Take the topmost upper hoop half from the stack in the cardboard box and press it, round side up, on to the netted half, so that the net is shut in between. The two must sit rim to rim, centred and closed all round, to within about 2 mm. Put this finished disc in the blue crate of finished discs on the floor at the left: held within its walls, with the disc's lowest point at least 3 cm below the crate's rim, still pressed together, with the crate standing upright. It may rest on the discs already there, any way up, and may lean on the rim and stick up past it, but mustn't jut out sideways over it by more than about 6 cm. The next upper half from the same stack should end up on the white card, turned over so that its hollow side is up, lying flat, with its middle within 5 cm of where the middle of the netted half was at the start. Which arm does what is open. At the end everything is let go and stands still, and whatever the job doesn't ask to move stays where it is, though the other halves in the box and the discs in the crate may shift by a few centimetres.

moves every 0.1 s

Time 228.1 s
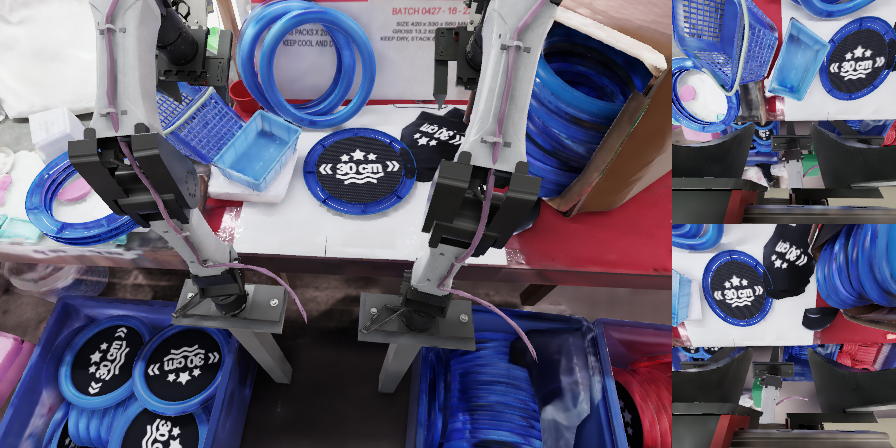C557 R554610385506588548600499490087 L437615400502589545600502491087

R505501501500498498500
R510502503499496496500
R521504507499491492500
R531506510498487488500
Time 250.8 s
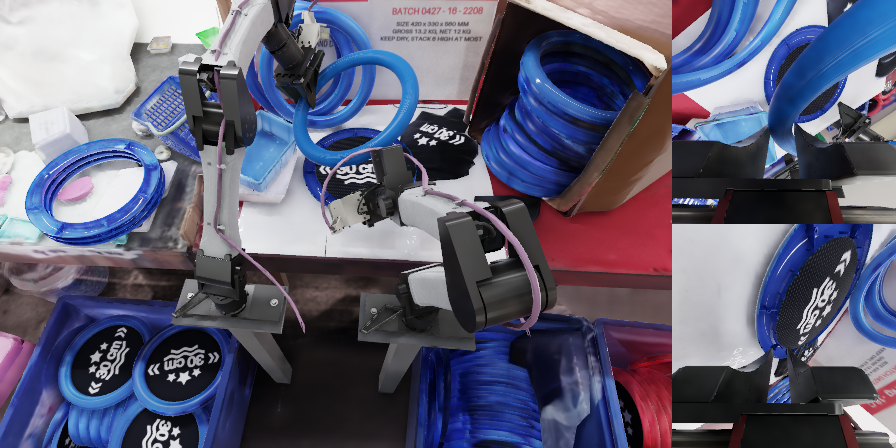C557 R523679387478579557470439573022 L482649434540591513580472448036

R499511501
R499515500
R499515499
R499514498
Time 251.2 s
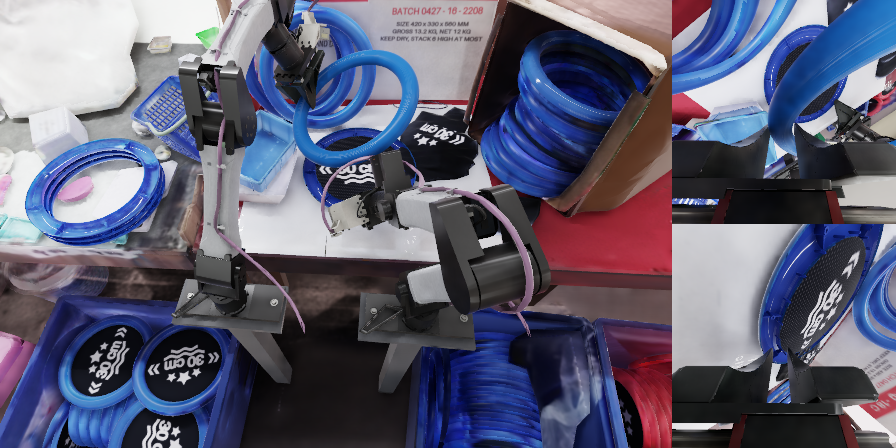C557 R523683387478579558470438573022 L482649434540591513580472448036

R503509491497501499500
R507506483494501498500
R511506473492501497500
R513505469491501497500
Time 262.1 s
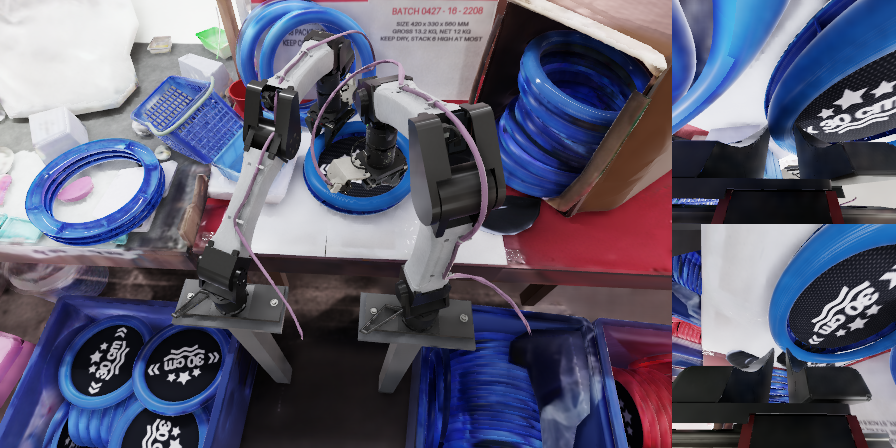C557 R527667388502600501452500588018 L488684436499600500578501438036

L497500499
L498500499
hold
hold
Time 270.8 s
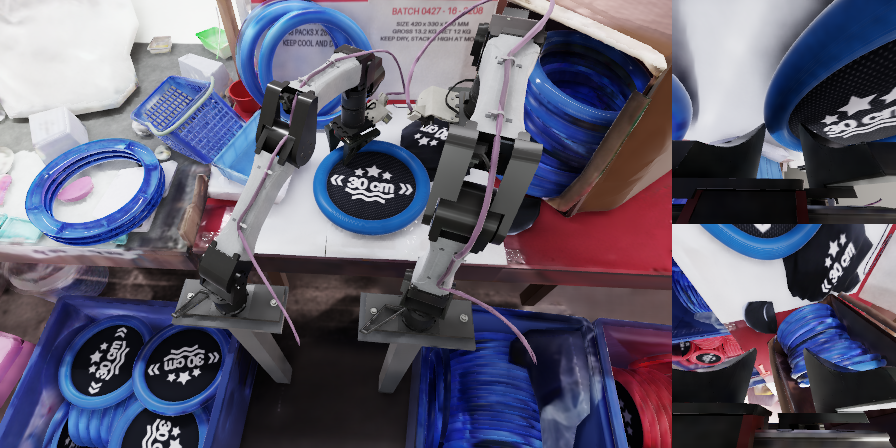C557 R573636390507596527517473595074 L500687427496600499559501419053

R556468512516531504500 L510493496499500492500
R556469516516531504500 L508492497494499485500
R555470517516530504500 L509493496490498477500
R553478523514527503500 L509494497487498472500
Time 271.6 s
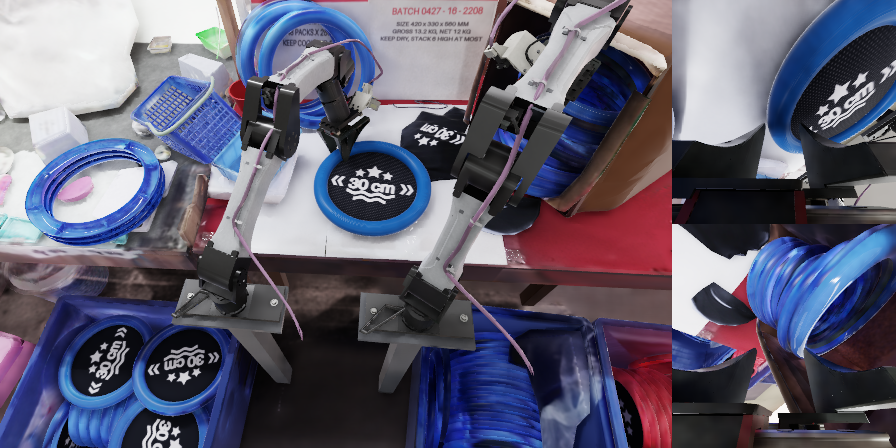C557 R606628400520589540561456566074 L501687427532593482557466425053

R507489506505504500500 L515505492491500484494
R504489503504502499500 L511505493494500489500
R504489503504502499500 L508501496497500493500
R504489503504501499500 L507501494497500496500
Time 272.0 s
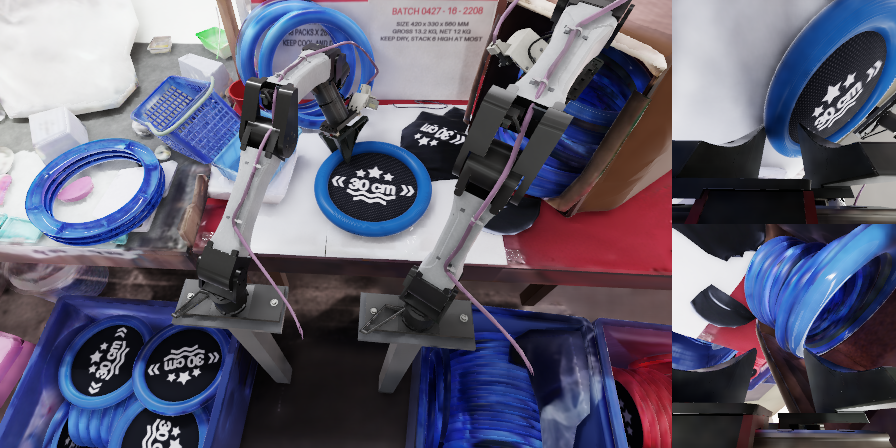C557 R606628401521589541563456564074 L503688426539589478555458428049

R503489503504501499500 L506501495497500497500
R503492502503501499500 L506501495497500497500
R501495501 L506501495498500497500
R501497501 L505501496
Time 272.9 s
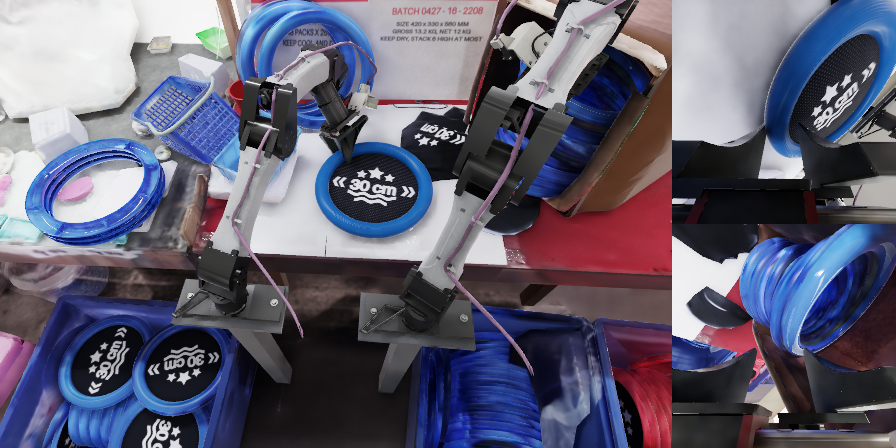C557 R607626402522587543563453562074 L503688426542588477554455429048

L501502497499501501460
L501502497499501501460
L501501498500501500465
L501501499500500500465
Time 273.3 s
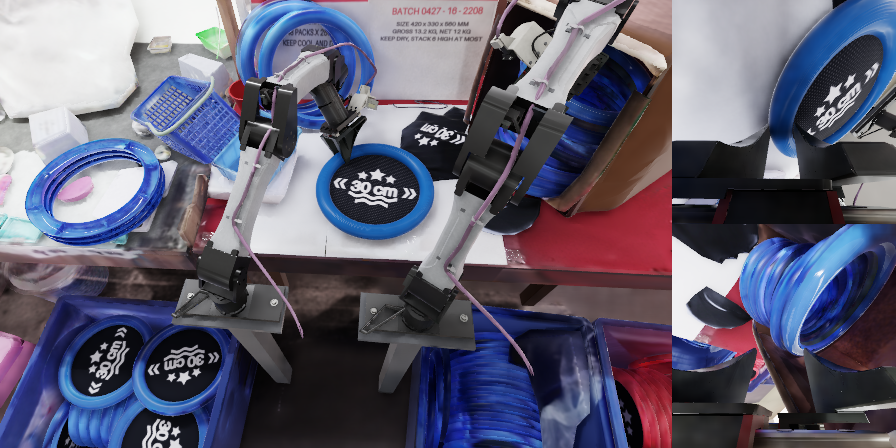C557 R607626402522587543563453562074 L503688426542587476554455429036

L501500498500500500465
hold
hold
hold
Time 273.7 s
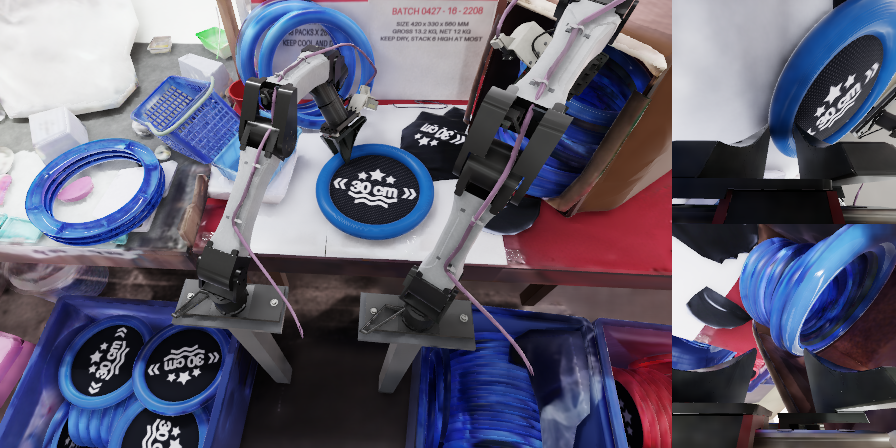C557 R607626402522587543563453562074 L503688426542587476554455429036

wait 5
L501495499
L501491499501499499490
L501481499502498497490
L501470499503497495490
L500457497505496495490
L499445497509495494490
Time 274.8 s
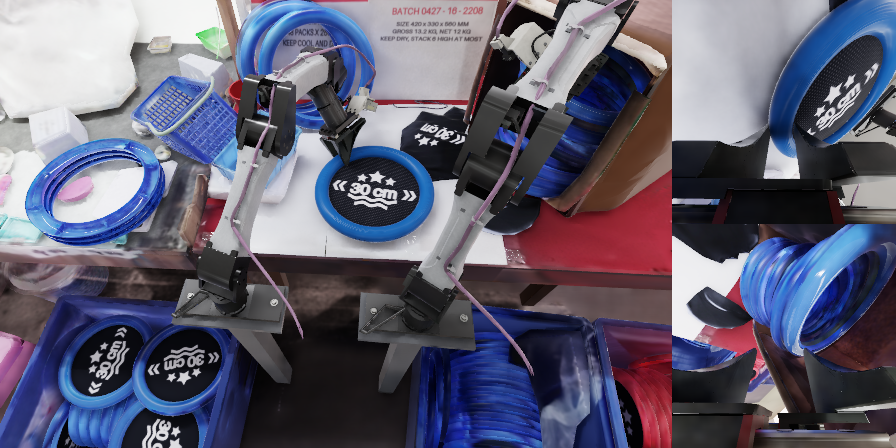C557 R607626402522588543563454562074 L503687423543587475554453430036

L496431490513494496490
L492424482515493498490
L487423474515492501490
L484428470515491504490
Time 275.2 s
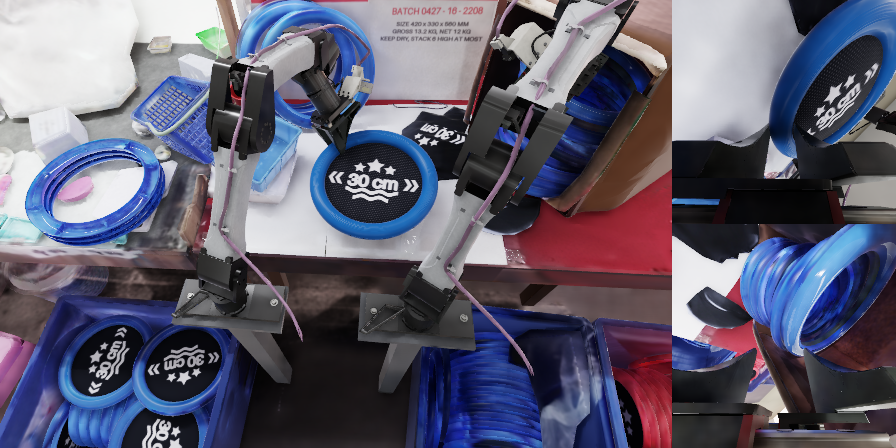C557 R607626402522588543563454562074 L499668416546588488556461427036

L483433468515491506490
L482436467515491506490
L477439475514489505490
L472441482513486504490
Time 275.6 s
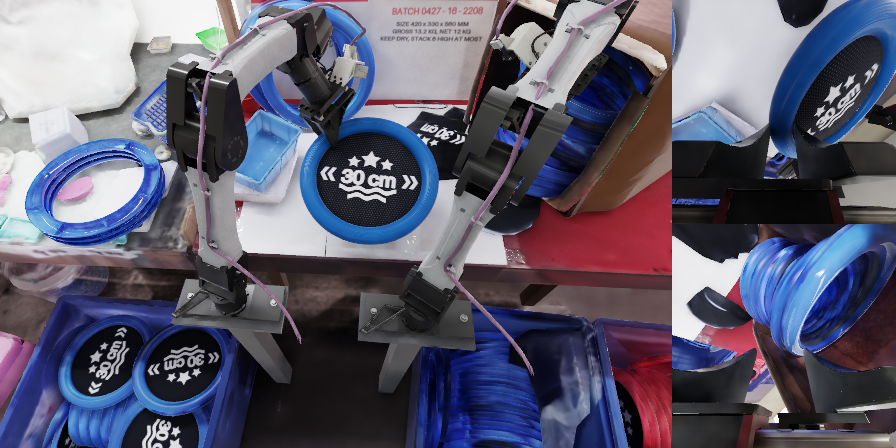C557 R607626402522587543563453562074 L495649406543590503561473426036

L463447494511481502490
L457451503509478499490
L450453511508475497490
L450451515509474496490
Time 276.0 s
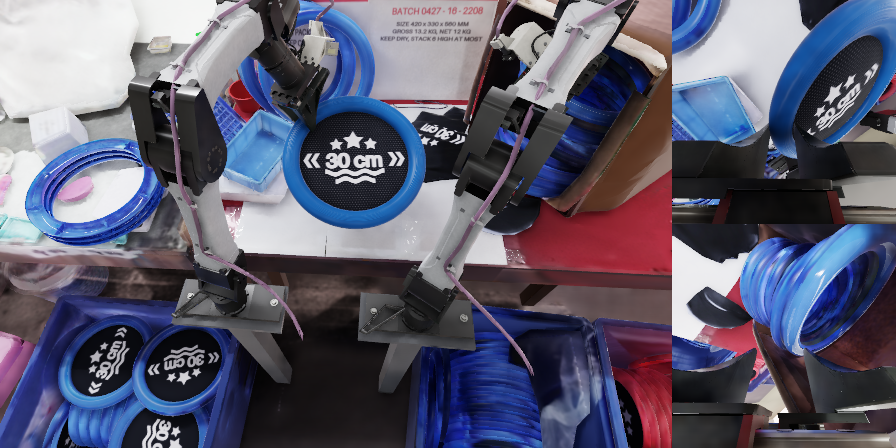C557 R607626402522587543563453562074 L482638407541590516575477438036

L454446516511475495490
L457442514512476495490
L466449510511481495490
L476457506509485496490
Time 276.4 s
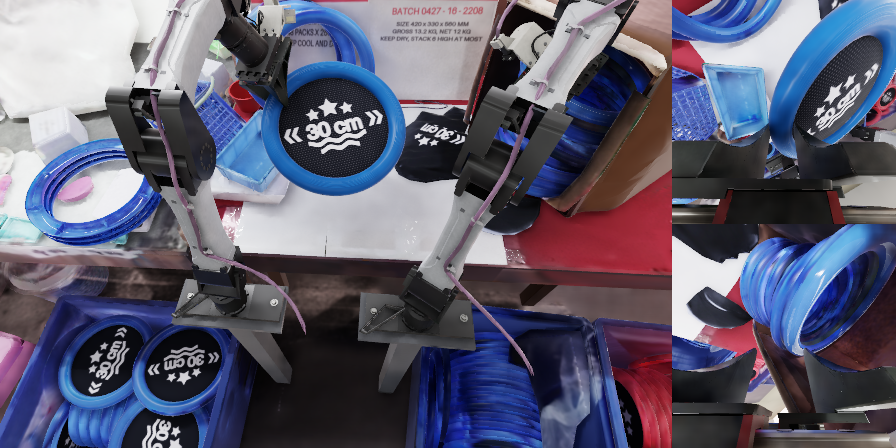C557 R607626402522587543563453562074 L468627413539587530586477454036

L487469501507491497490
L494475498506494497490
L497479497505496498490
L498479497505496498490
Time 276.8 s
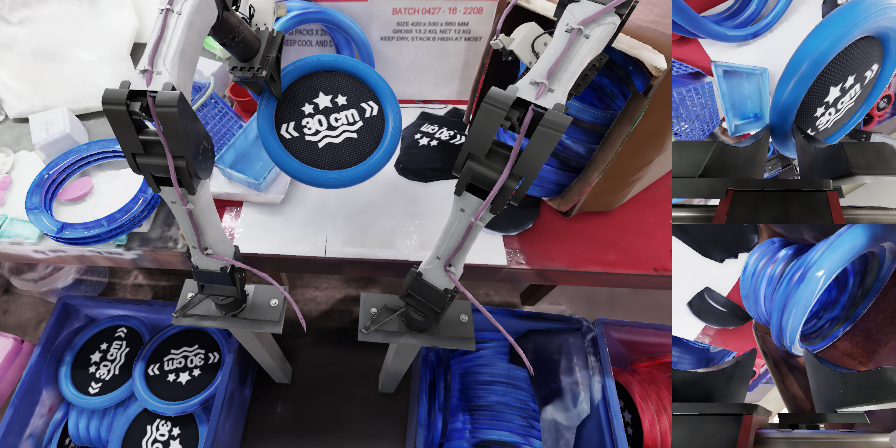C557 R607626402522587543563453562074 L467626414539586532587477457036

L498479497506497498490
L498479498506497498490
L498481497505497498490
L499486498504498499490
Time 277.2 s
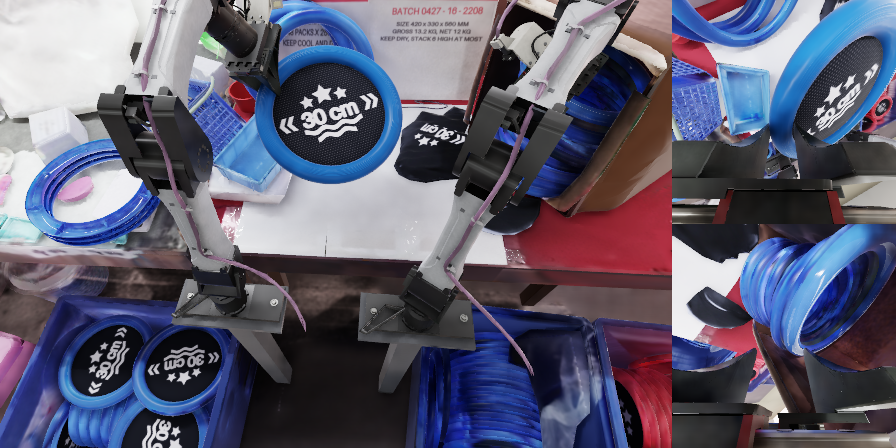C557 R607626402522587543563453562074 L466621414539584537588478458036

L499493498
hold
hold
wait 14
R504504503 L494500500500498500490
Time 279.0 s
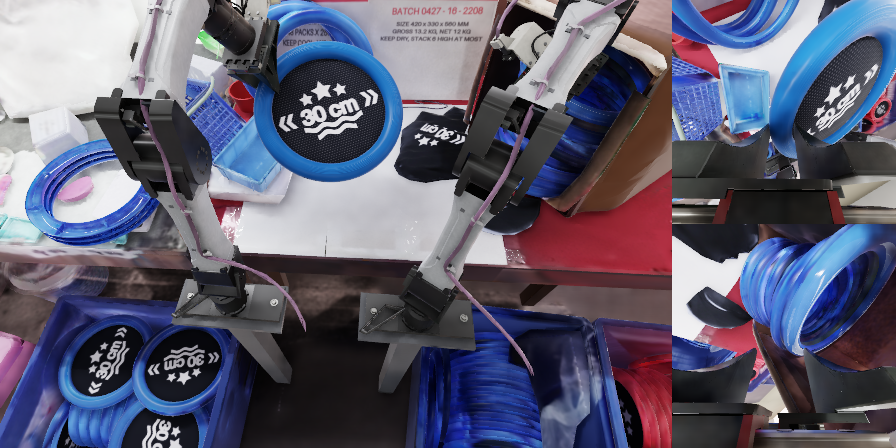C557 R607626402522587543563453562074 L466620413539584538588478459036

R507507505 L488499500500496500490
R514515508501500499500 L472496498500490500490
R518524511 L460493496500486500490
R514531510 L443488494502480499490
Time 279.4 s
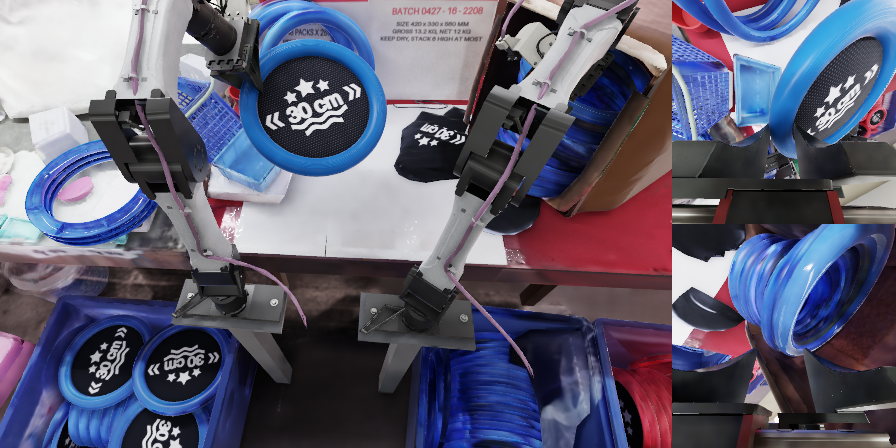C557 R611626404526585547562448559074 L455620414534585541593477471036

R510534510497498502500 L432484492503476500490
R504533509496498503500 L424480490504473500490
R502529506496498503500 L422479491504472500490
R498521503497498503500 L423480488504472500490
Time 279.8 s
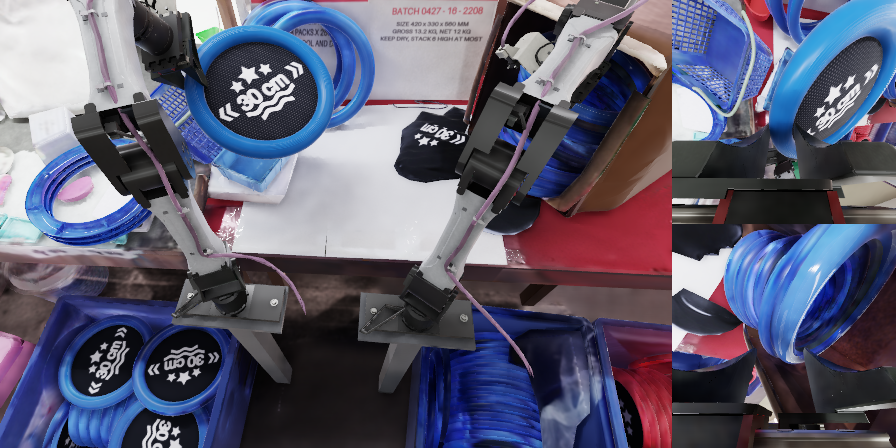C557 R613632405526585546562449559074 L427614411518583552598478501036

R494517499497498503500 L425484487503472499490
R490513496498498502500 L428493479501472498490
R488507494 L430499474500472497490
R488502495499498502494 L434503462499472497490
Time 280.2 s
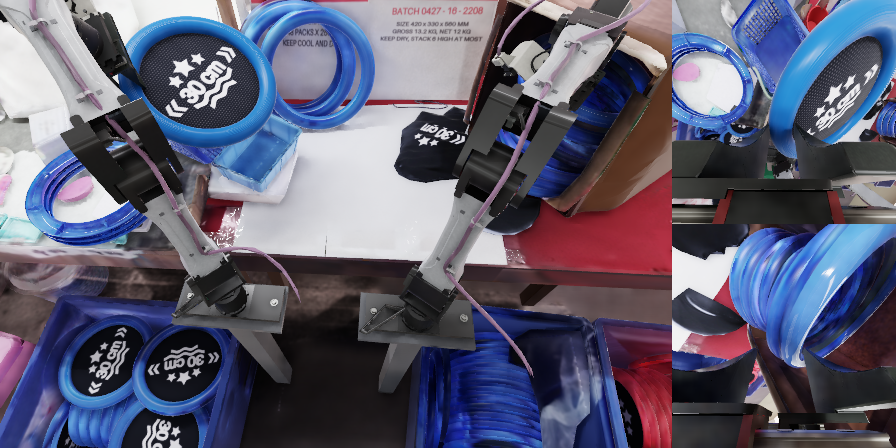C557 R612635403525586545563450560074 L400610401499582557592478534036

R492501498498498502493 L438503455500472498490
R497500503497498503484 L440505449500473498490
R501498506497498503487 L443506446500473497490
R504499509498498503487 L447508443500473497490
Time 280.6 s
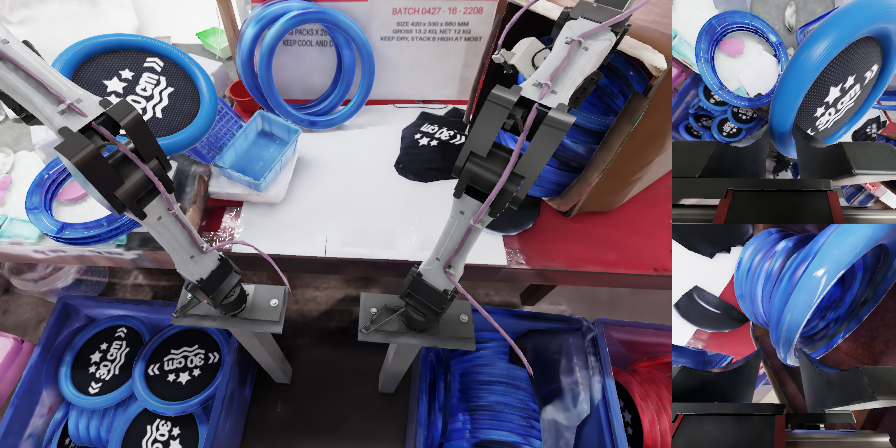C557 R611632402524587544563452561056 L377611383480582553574477563036

R505504512498498503494 L450510442500474497490
R502506510498498503500 L457515439499474495490
R502505509499498502500 L462520437499474494490
R501505507 L471528433499474491490
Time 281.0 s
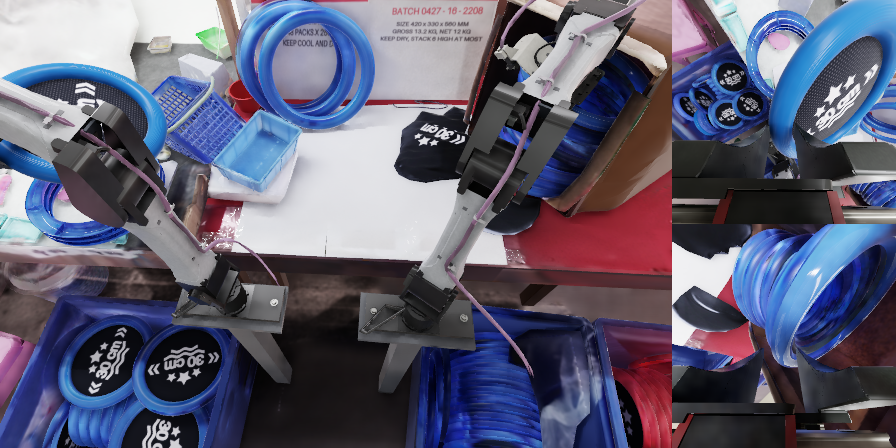C557 R612632403523587543563453561051 L363613359466583544550477583036

R500506507499498502500 L478532429499473489490
R500507507499498502500 L485534425499473489490
R500506507499498502500 L487533424500473489490
R500506506 L490535424500474489490
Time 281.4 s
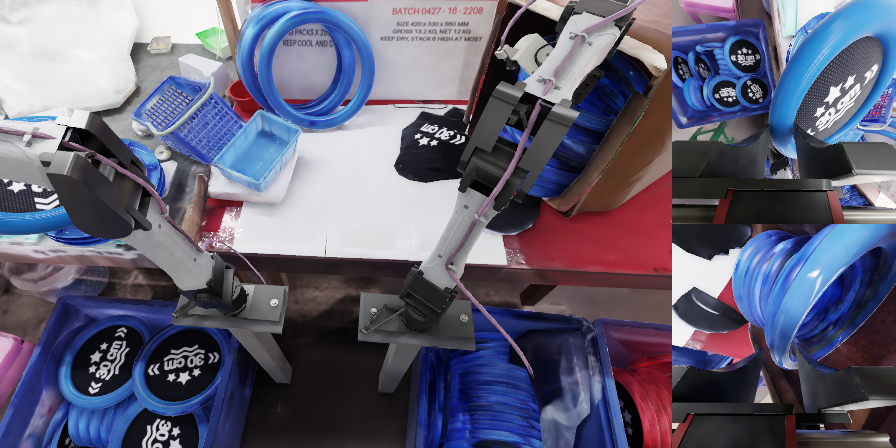C557 R612633404522588543564454562051 L358621332462587531518474595036

R499503504 L492538424500474488490
R499501502 L497546428501476487490
L503551430501476486490
L513557434503477485490
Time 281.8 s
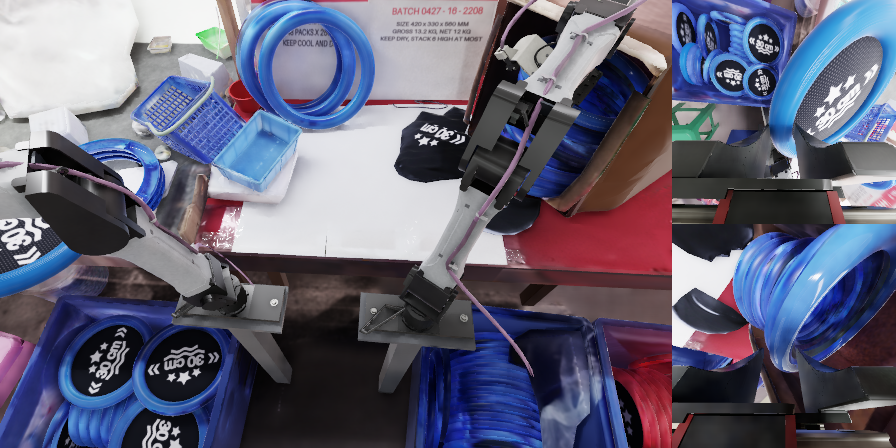C557 R612634405521588543563454562051 L357632307463590522487472595036

L519561437504478485490
L524565440506478485490
L527567442506479484490
L528569446507480484490
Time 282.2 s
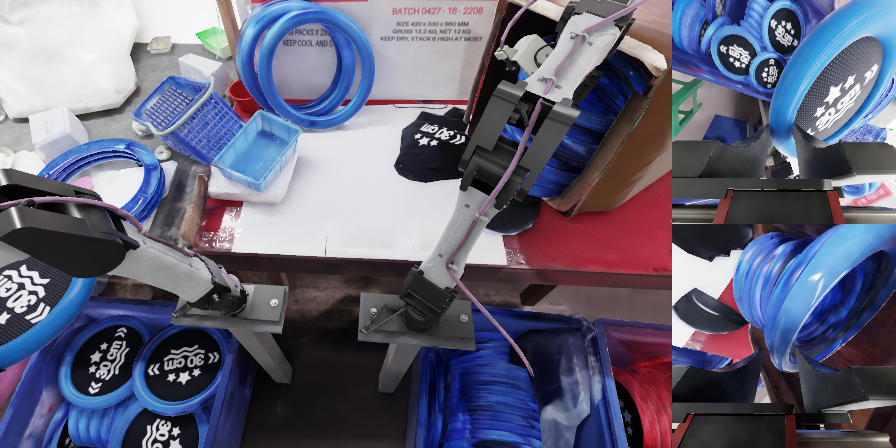C557 R612634405521588543563454562051 L364651285470594518460470587036

L528570449507481485490
L526574459506485486490
L524578467506488487490
L521584482506493488490
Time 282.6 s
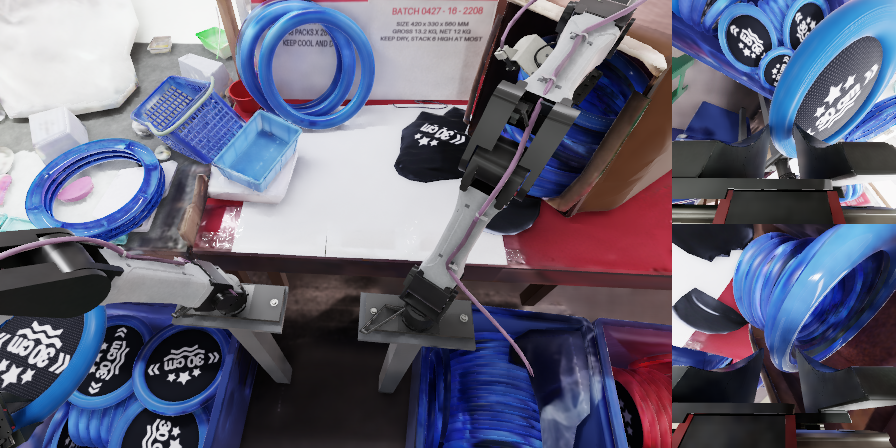C557 R612634405521588543563454562051 L370673269477595518443471577036

L519589492506497489490
L518592503506501491490
L517593508505504492490
L517593513504506495490
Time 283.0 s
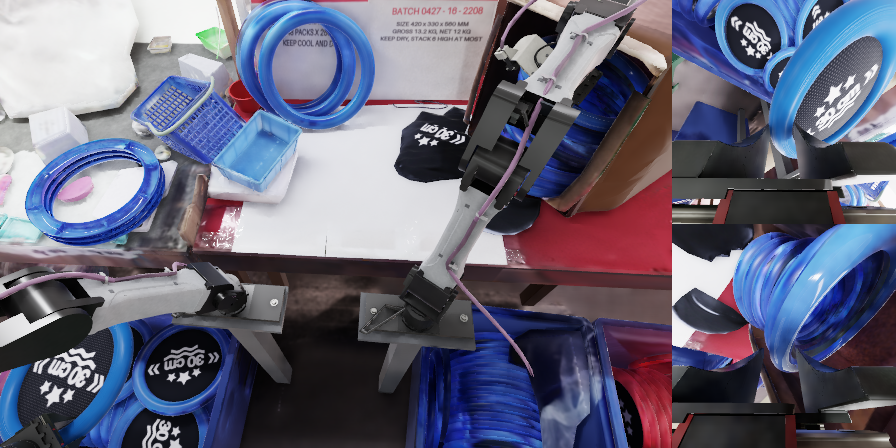C557 R612634405521588543563454562051 L372701267480596521440472575036

L517593517503507498490
L518592523502509502490
L519590528502510506490
L518588533503511509490
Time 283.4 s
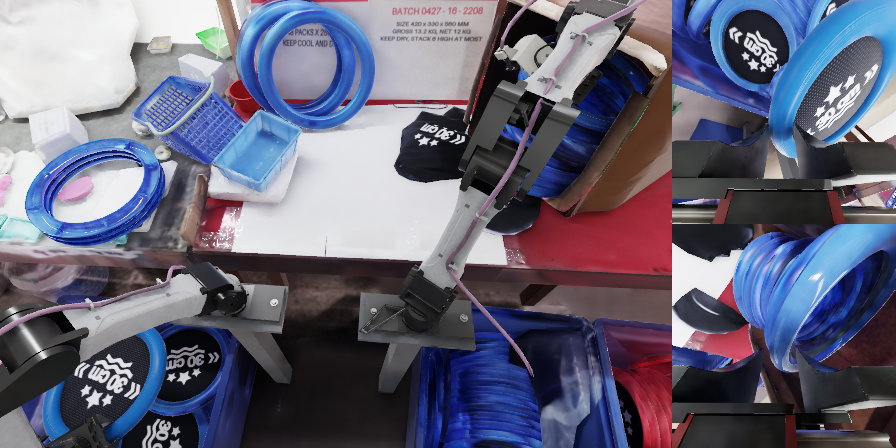C557 R612634405521588543563454562051 L374730269475595518448471580036

L518587537503512511490
L517583537504511511490
L517578538504511510490
L515568533504509508490
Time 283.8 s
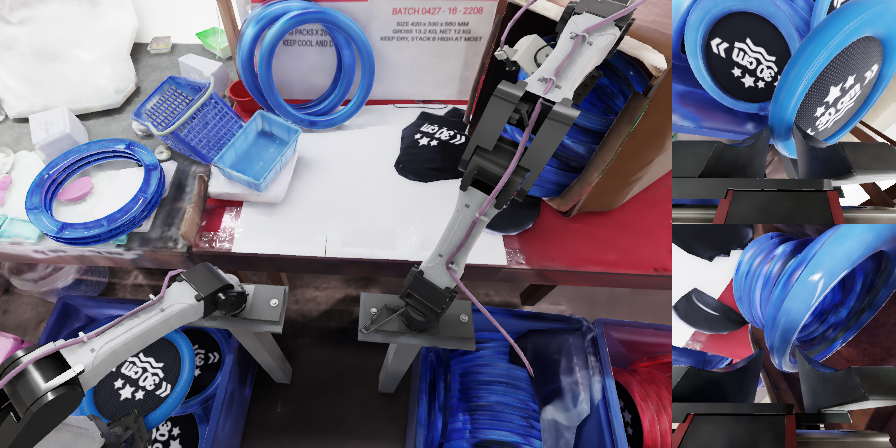C557 R612634405521588543563454562051 L376757275464591519459467585036

L513560528504507507490
L507547519503505505490
L502536510502504504490
L501523507502503502490
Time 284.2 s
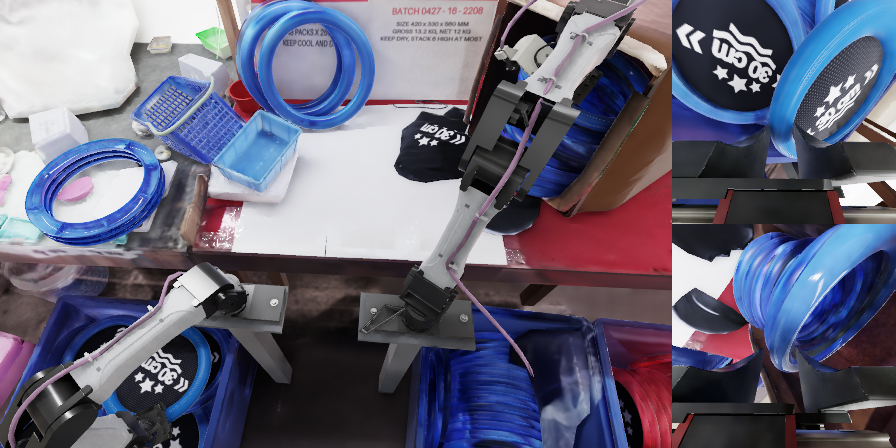C557 R612634405521588543563454562051 L378772280461589522464463586036

L501517507501502502490
L503511508
L505508510
L505507510
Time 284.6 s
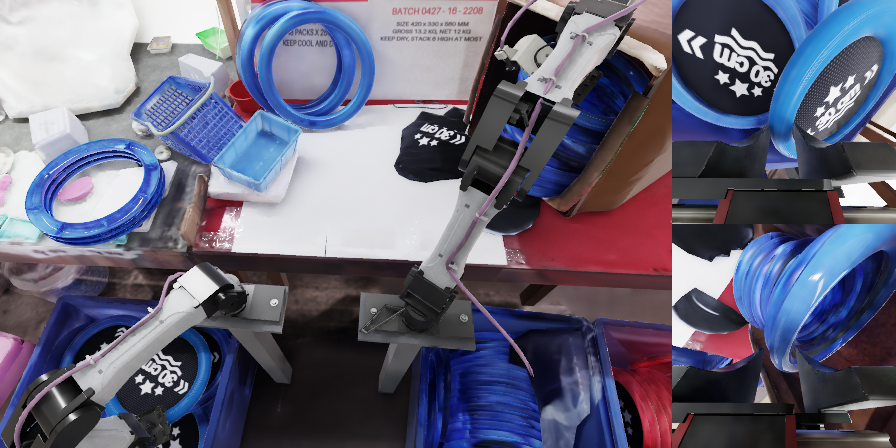C557 R612634405521588543563454562051 L378774279460589521465463586036

L505506510
L505506510
L506506510
L505505510
L504503507
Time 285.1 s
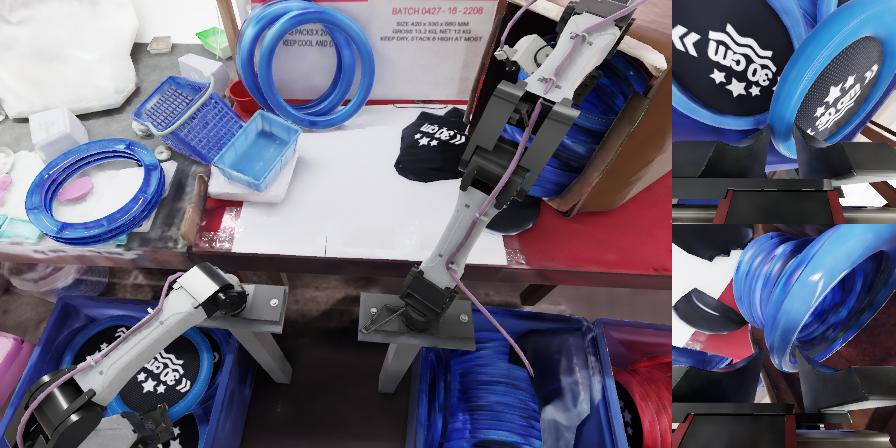C557 R612634405521588543563454562051 L378775280460589523465462586036

L503501505
L502500504
L503501504
L503501503
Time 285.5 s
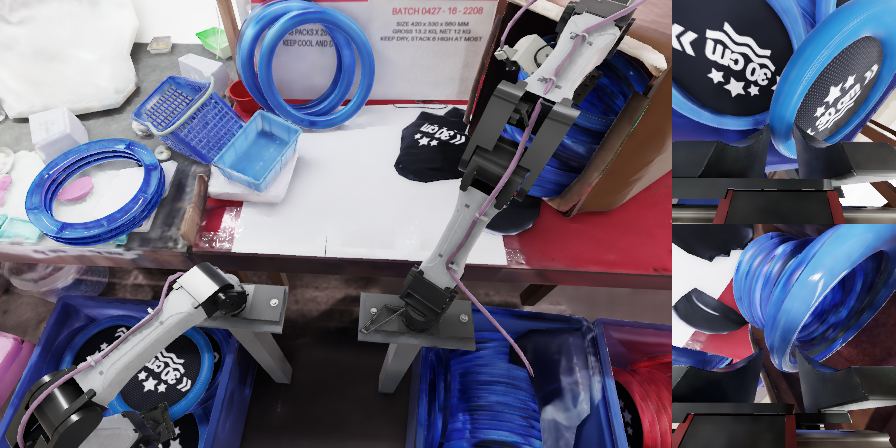C557 R612634405521588543563454562051 L379775281460588523466462586036

L501500502
hold
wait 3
L500503501
L500505502
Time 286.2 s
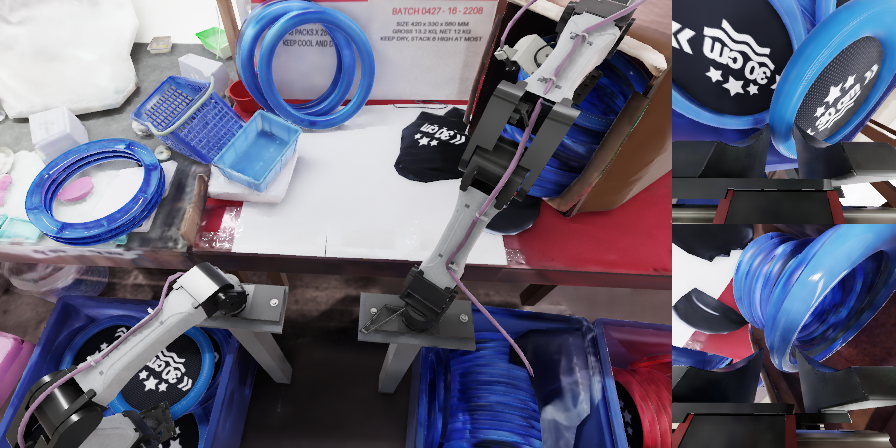C557 R612634405521588543563454562051 L379776282460589523466462586036

L501508503
L500509503
L498507501
L496507499
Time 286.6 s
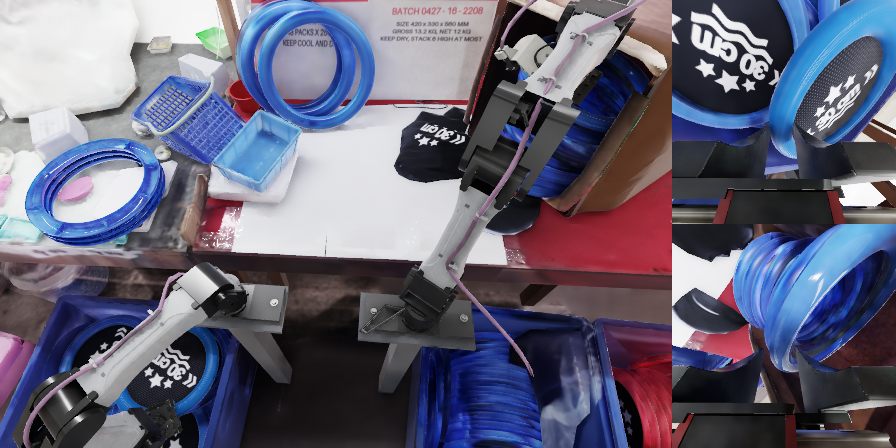C557 R612634405521588543563454562051 L381778284461589524465461585036

L495507497
L494507497
L495507498
L494507498
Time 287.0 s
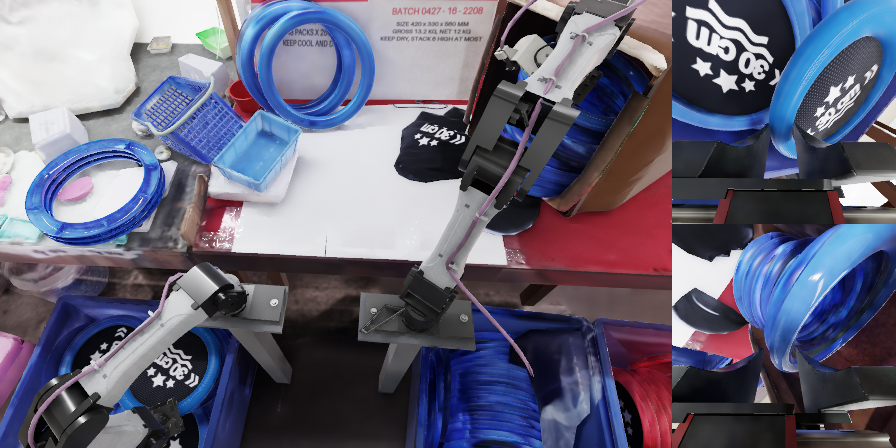C557 R612634405521588543563454562051 L382781285460589524466461586036

L494506498
L494507498
L493507499
L493507498
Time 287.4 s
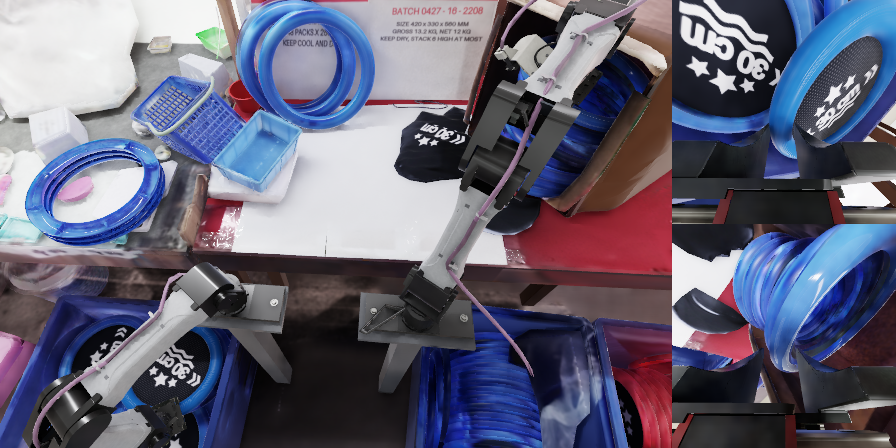C557 R612634405521588543563454562051 L382783285460589524466461586036

L494507499
L494508499
L494507499
L500500500500500500490
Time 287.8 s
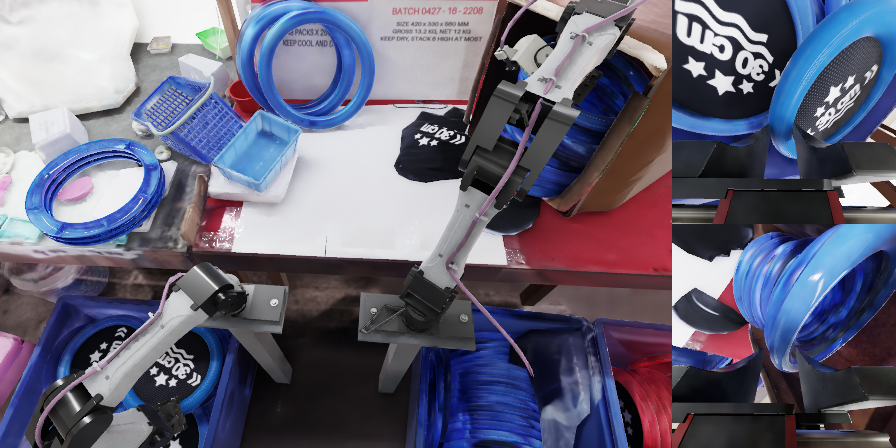C557 R612634405521588543563454562051 L382784286460588524466461586036

L500500500
hold
hold
R500500500500500500460 L500500500500500500526
R500500500500500500460 L500500500500500500526
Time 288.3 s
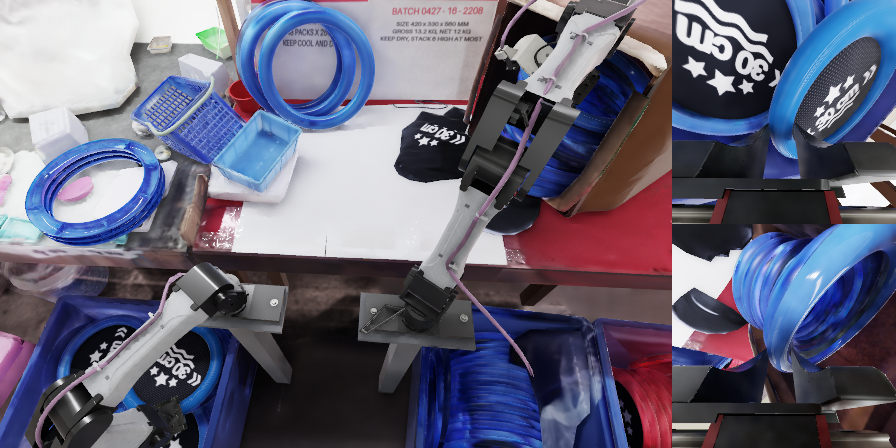C557 R612633405521588543563454562034 L381784286460588524466461585048

R500500499499500500466 L500500500500500500522
R500500499499500500467
R500500499499500500467
R500500499499500500467
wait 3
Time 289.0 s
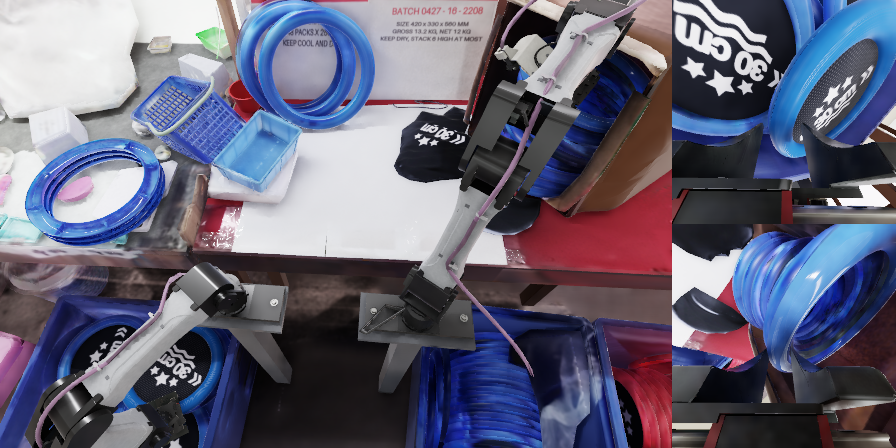C557 R612633405521588543563454562034 L381784286459588524466461585060

hold
hold
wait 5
R500499500500499500490 L502497499
R500497498501497500490 L503493498
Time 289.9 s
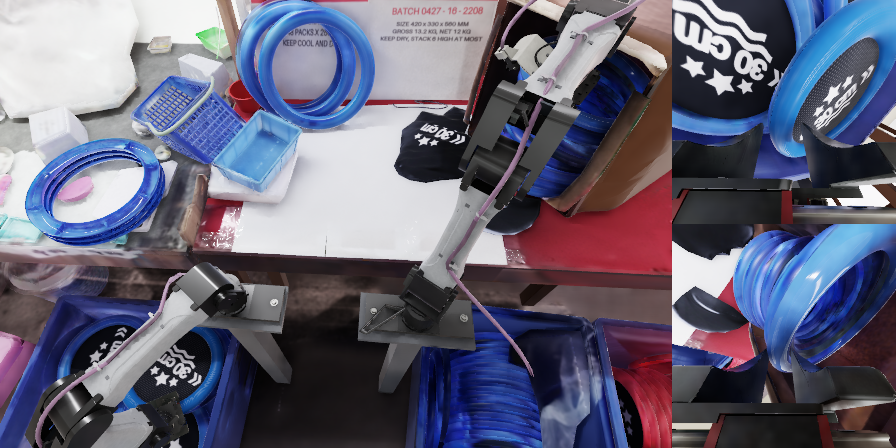C557 R612633404521588542563455563034 L382784287460588525466460585060

R496492496502496500490 L505482496
R491487494503494500490 L503471491
R478482491506494502490 L498450482496499500500
R466477489509495503490 L490434473493498499500
